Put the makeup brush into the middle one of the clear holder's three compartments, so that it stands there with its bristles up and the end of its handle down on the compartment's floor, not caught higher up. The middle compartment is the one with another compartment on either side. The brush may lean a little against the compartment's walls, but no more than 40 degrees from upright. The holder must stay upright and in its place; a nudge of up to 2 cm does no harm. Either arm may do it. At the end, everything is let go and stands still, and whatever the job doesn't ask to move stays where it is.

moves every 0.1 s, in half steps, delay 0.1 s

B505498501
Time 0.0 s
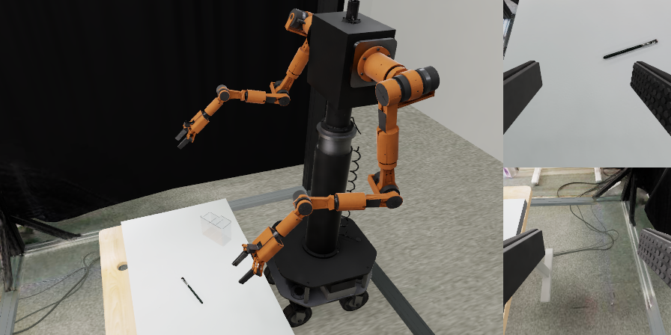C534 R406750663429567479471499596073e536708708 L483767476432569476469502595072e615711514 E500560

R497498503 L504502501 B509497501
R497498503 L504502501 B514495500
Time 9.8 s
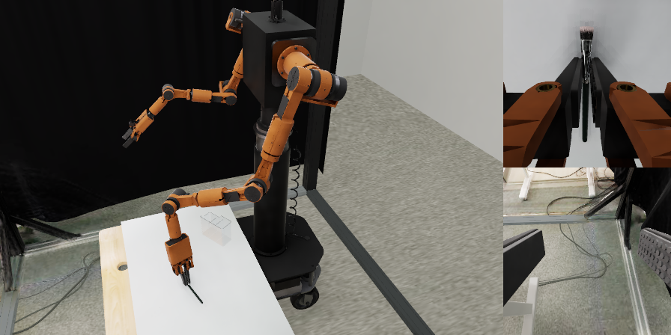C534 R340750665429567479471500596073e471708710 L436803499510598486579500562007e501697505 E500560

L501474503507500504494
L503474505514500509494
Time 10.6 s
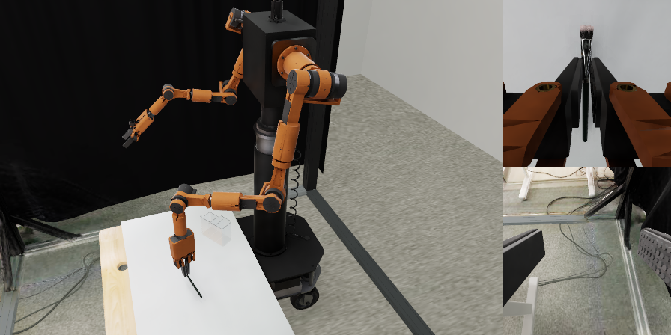C534 R340750665429567479471500596073e471708710 L436792501497600506580499561007e516701496 E500560

L503476509524502516494
L504480508519500512494
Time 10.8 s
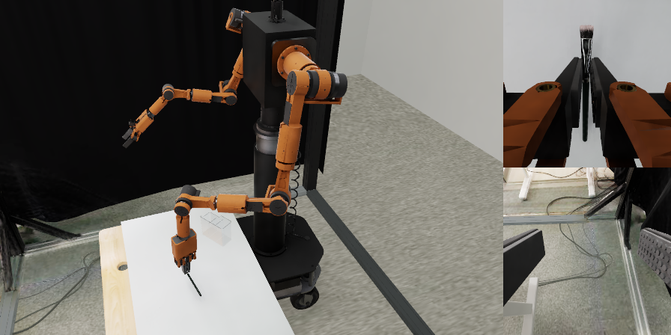C534 R340750665429567479471500596073e471708710 L436790502491599514580499560007e520701493 E500560

L504480508521500515494
L505476510524502518494
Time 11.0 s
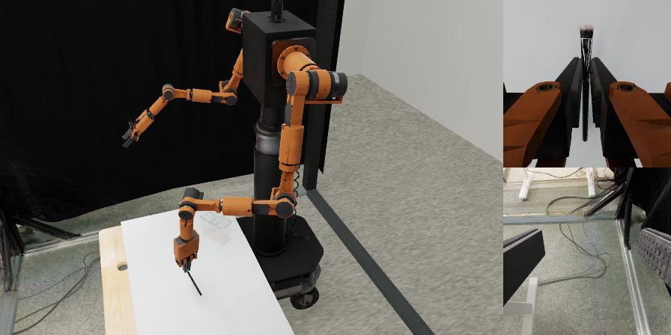C534 R340750665429567479471500596073e471708710 L436787503486597521581498559007e525702491 E500560

L507482504517500512494
L504482508519500512494
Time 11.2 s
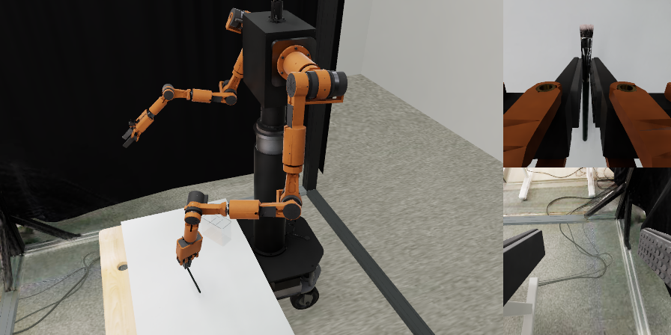C534 R340750665429567479471500596073e471708710 L437785504481594529581498558007e529702489 E500560

L503476511526502516494
L505482506519500512494
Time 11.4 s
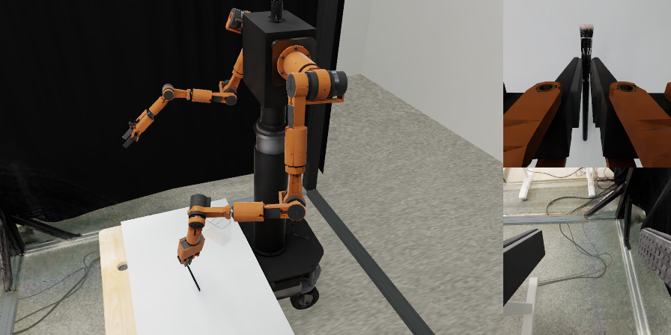C534 R341750665429567479471500596073e471708710 L437783506476590537582498558007e532702488 E500560

L502482507519500512494
L503476511526502518494
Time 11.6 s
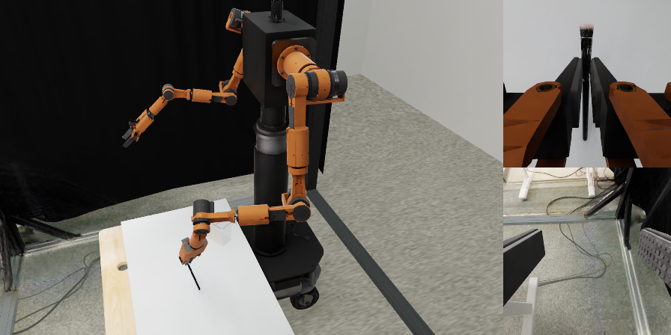C534 R341750665429567479471500596073e471708710 L437781506472586543582498557007e536701486 E500560

L505484506517500512494
L505484506519500512494
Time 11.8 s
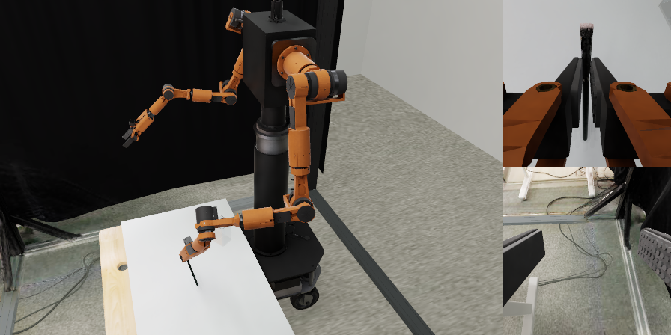C534 R341750665429567479471500596073e471708710 L438778507467580550583498556007e538701485 E500560

L503476511528502519494
L502484507518498510494
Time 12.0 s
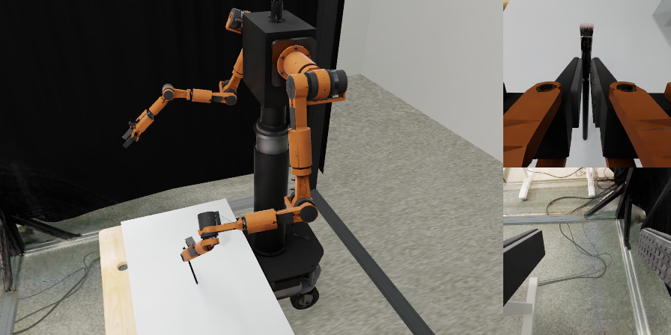C534 R341750665429567479471500596073e471708710 L438776508464574557584499555007e540701485 E500560

L502484507518498510494
L505476512526502518494
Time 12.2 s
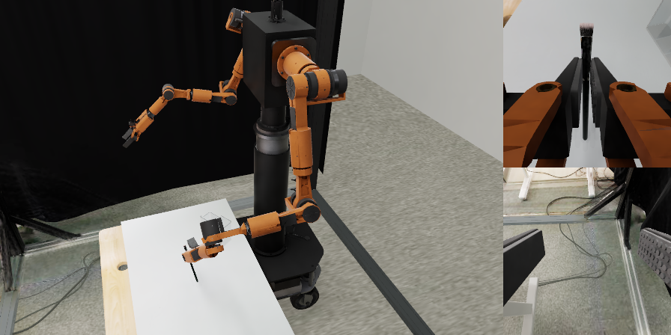C534 R341750665429567479471500596073e471708710 L438775509460568562583498555007e541701485 E500560

L502484507519500512494
L502484507520500510494
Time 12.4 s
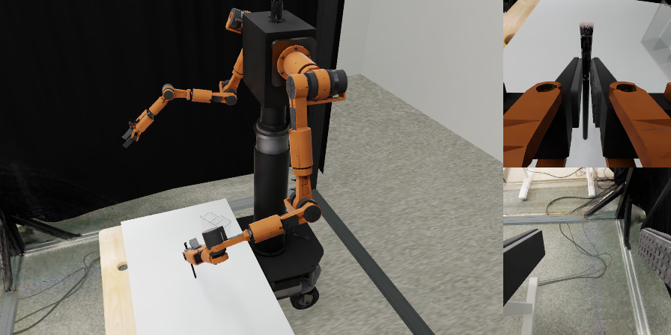C534 R341750665429567479471500596073e471708710 L439773510457560567584499555007e541701485 E500560

L503474511526502518494
L500482506517500512495
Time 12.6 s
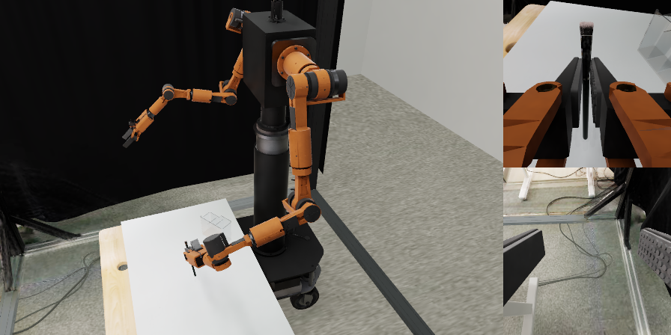C534 R340750665429567479471500596073e471708710 L439771511455553572584499554007e541701485 E500560

L499494502506498502495
hold
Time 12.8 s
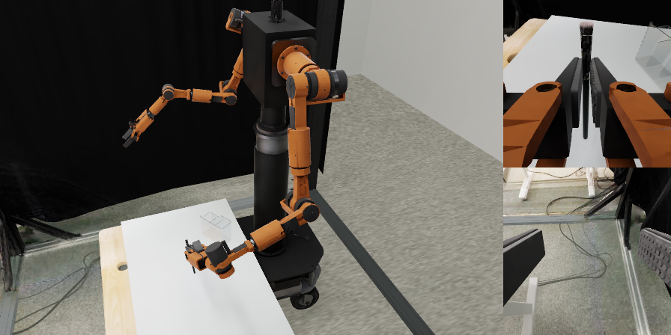C534 R340750665429567479471500596073e471708710 L439769511453548574584499554007e540701485 E500560

hold
hold
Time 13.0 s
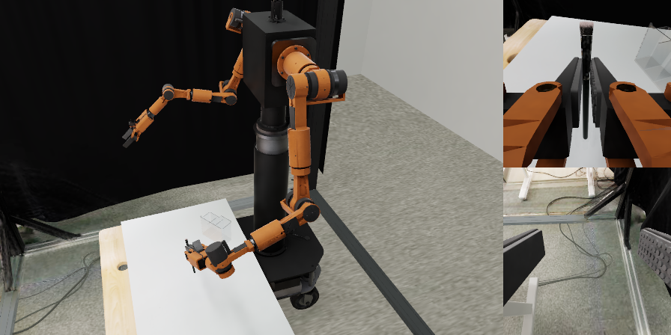C534 R340750665429567479471500596073e471708710 L439769511453548574584499554007e540701485 E500560

hold
L500490519501506503495e502498494
L510466570507516511495e515494486
L533436636516528517494e532492476
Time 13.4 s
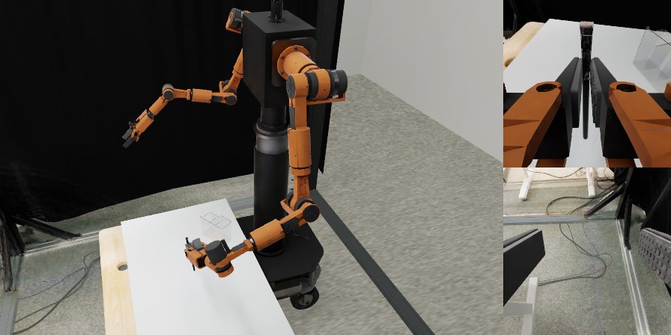C534 R340750665429567479471500596073e471708710 L439766518455544578587501550007e542700484 E500560

L569414684526536516494e542490471
L598402700534536511495e540488471
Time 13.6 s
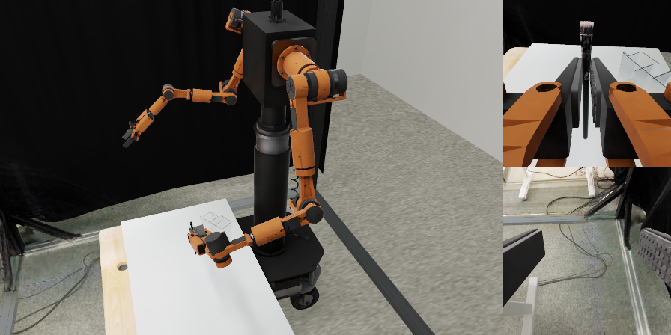C534 R340750665429567479471500596073e471708710 L444759532461537585591503541007e544700482 E500560

L604406672534530504495e537488476
L577436610523520501495e523492486
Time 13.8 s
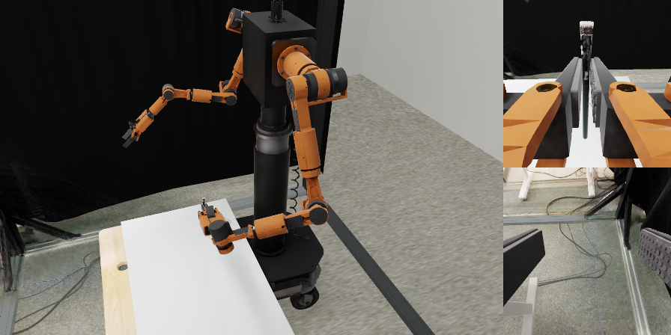C534 R341750665429567479471500596073e471708710 L454748553471524593596501529007e548698479 E500560

L533474542508508500495e510496495
L506496506
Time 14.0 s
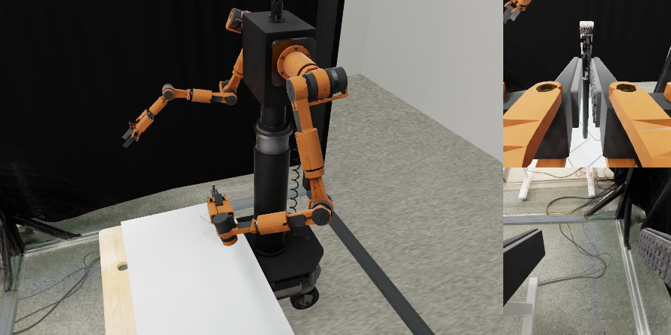C534 R341750665429567479471500596073e471708710 L460743562477518596597500524007e550698478 E500560

hold
hold
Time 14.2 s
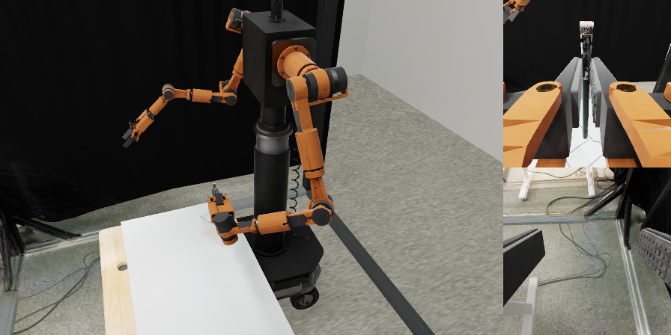C534 R341750665429567479471500596073e471708710 L461743562477518596597500523007e550698478 E500560

hold
L500512500
L498524499
L496528499
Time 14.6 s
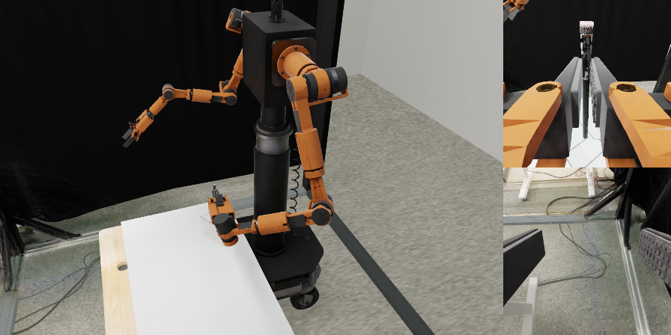C534 R340750665429567479471500596073e471708710 L461746562477518596597500523007e549698478 E500560

L498524499
L498522499
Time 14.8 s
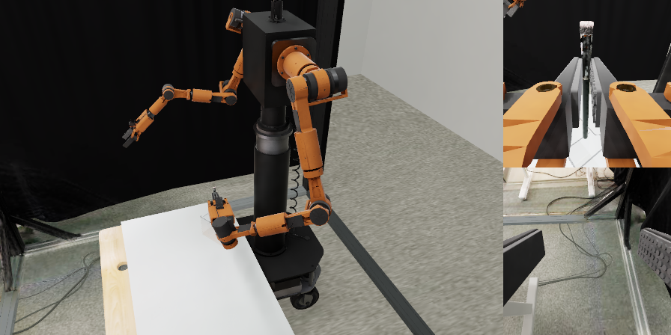C534 R340750665429567479471500596073e471708710 L461748562477518596597500523007e548699479 E500560

L498526501
L496528501
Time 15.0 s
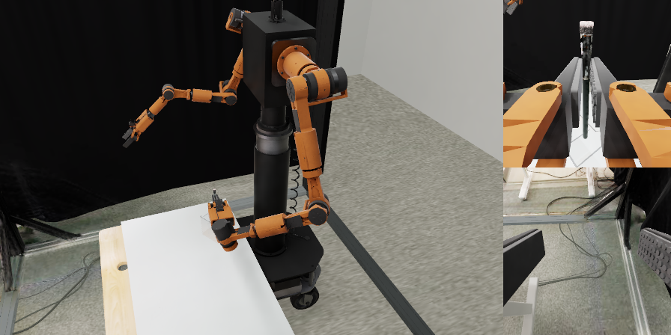C534 R340750665429567479471500596073e471708710 L461750562477518596597500523007e547699480 E500560

L498524499
L498524499502500499495
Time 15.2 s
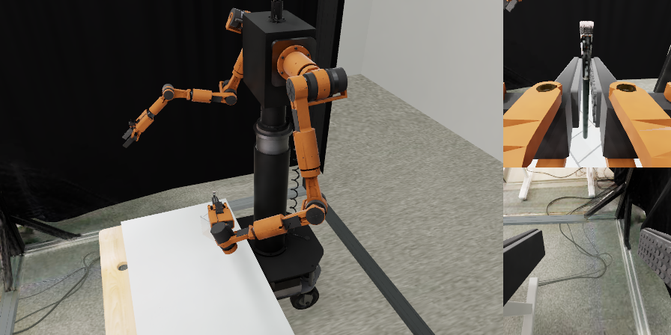C534 R340750665429567479471500596073e471708710 L460753562477518596597500523007e546700482 E500560

L498526499
L496526499
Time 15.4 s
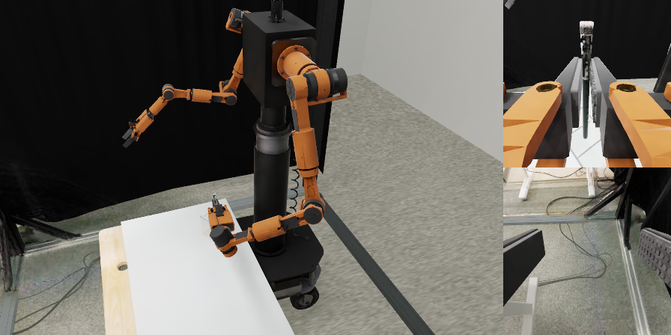C534 R340750665429567479471500596073e471708710 L460756561477517596597500523007e544701483 E500560

L498528499
L498516499501500498495
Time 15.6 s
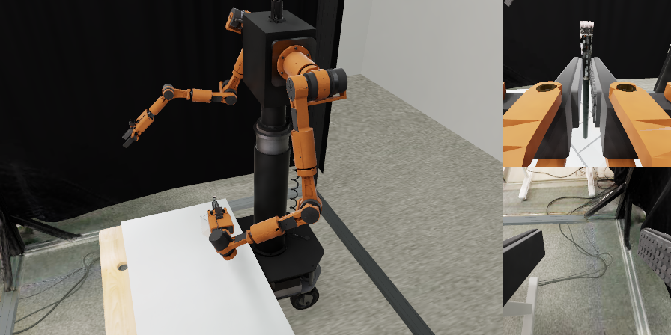C534 R340750665429567479471500596073e471708710 L460759561477517596597499523007e542701484 E500560

L498516499
L498524499502500499495
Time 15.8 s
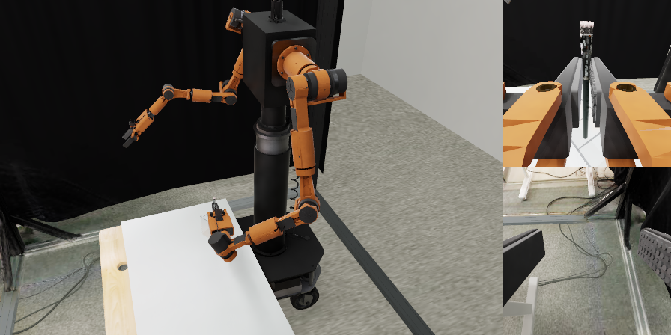C534 R340750665429567479471500596073e471708710 L460761561477517596597499523007e541702485 E500560

L498528499
L496526499503500499495
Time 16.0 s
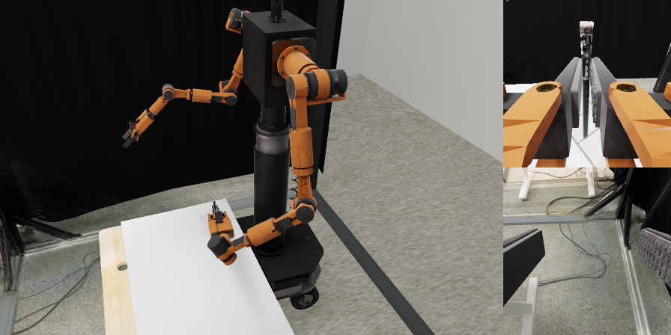C534 R340750665429567479471500596073e471708710 L460764561477517596597498523007e538702486 E500560

L496526499
L498518499501500498495
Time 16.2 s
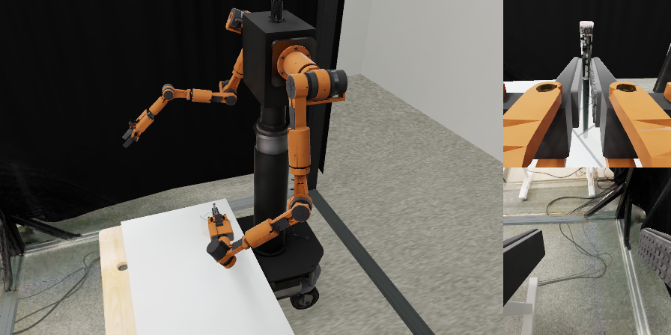C534 R340750665429567479471500596073e471708710 L460767561477516596597498523007e535702488 E500560

L498518499
L498524499501500498495
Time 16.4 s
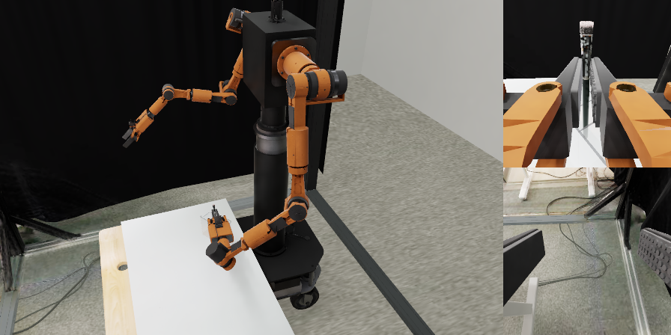C534 R340750665429567479471500596073e471708710 L459769561477516596597497523007e532702489 E500560

L498526499
L498516499
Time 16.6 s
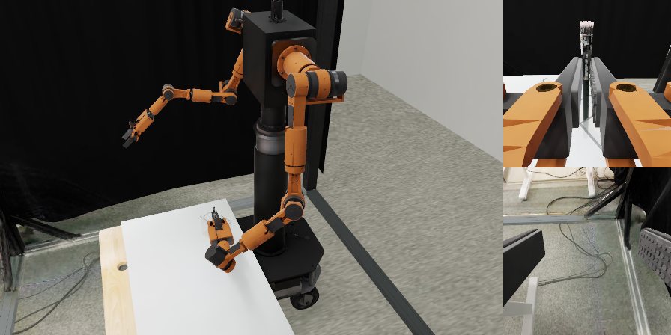C534 R340750665429567479471500596073e471708710 L459771561477516596597496523007e530702490 E500560

L497512501
L498518499503500499495
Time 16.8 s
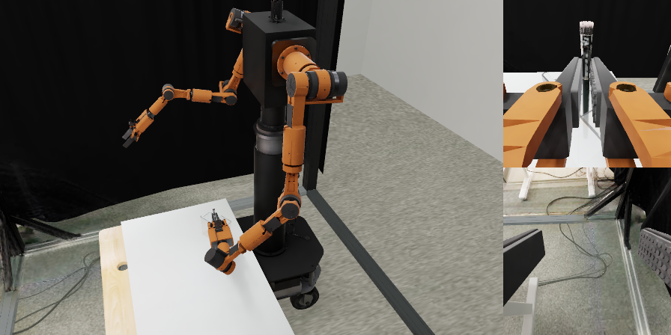C534 R340750665429567479471500596073e471708710 L459773560477516596597496523007e527702491 E500560

L498516499
L496508501e481498507
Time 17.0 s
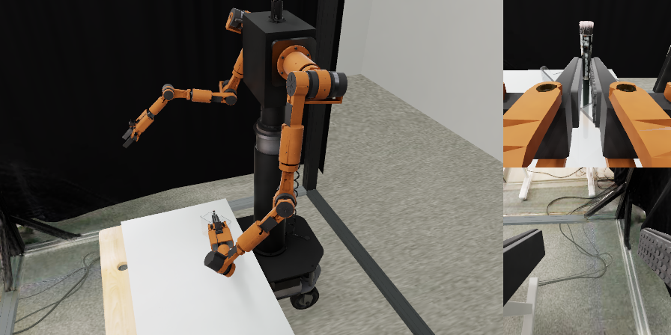C534 R340750665429567479471500596073e471708710 L459775560477515596597495523007e522702492 E500560

L499504502500500500524e497500501
L499500502500500500524e507502498
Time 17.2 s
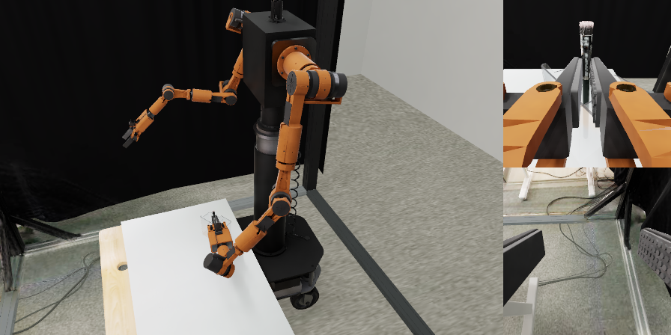C534 R340750665429567479471500596073e471708710 L459776560478515596597496523008e520701493 E500560

L500500500500500500521
L500500500500500500505
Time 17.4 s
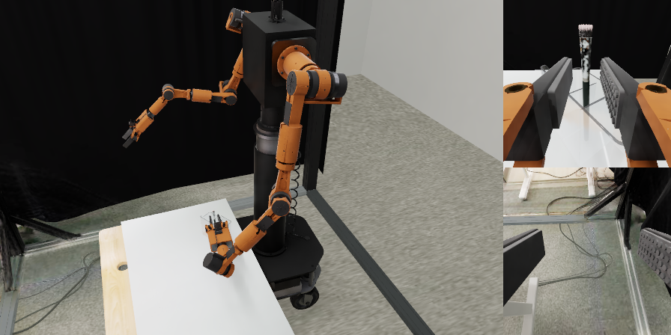C534 R340750665429567479471500596073e471708710 L459776561478515596597496523027e520701493 E500560

hold
hold
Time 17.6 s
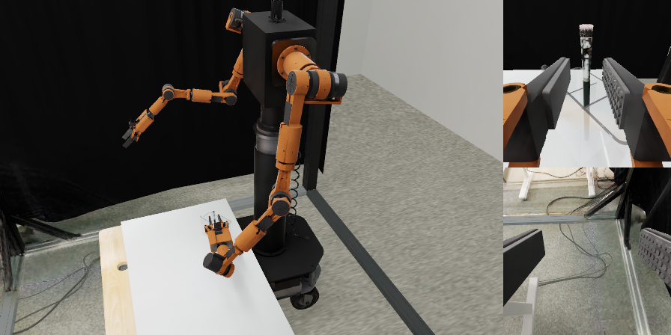C534 R340750665429567479471500596073e471708710 L459776561477515596597496523029e521701493 E500560

hold
L502490494
L503480490
L505478489
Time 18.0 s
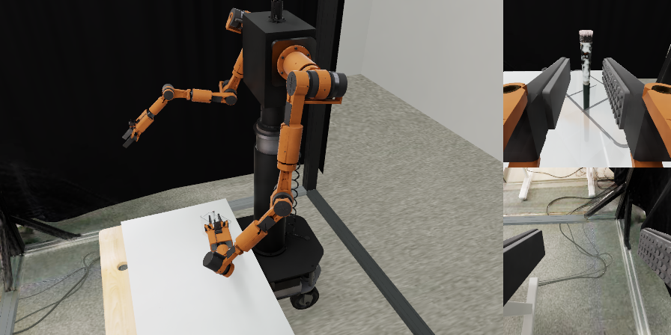C534 R340750665429567479471500596073e471708710 L459774560478515596597496523029e524702492 E500560

L503474490
L503474490
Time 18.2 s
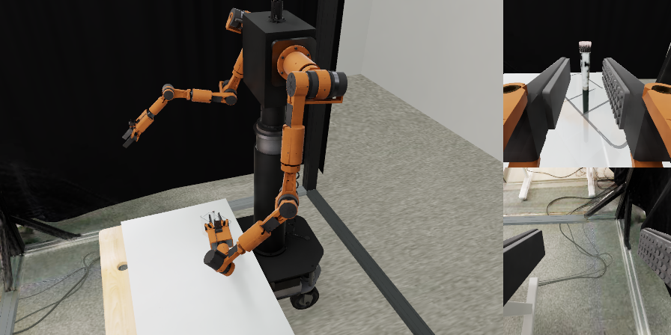C534 R340750665429567479471500596073e471708710 L459772559478515596597496523029e527702491 E500560

L505474491
L503474490
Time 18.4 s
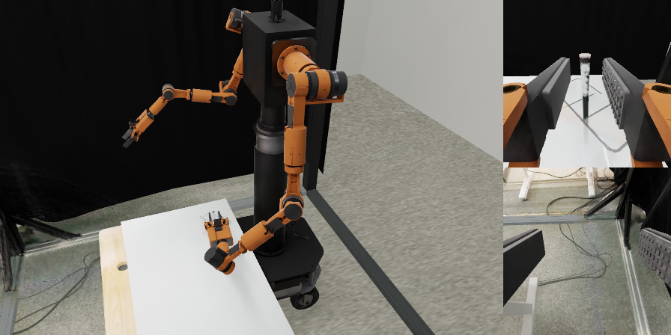C534 R340750665429567479471500596073e471708710 L459769558478515596597496523029e530702489 E500560

L502480492
L502480494
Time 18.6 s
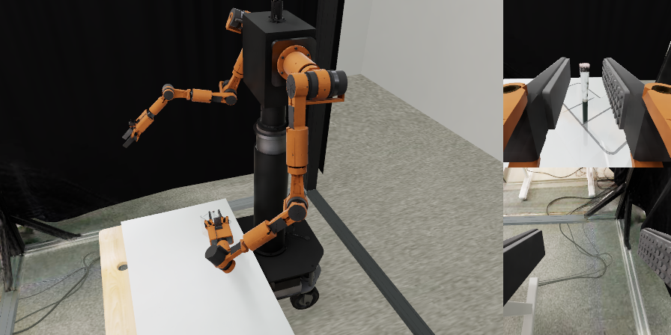C534 R340750665429567479471500596073e471708710 L459766557478515596597496523029e533702487 E500560

L502474492
L504472493
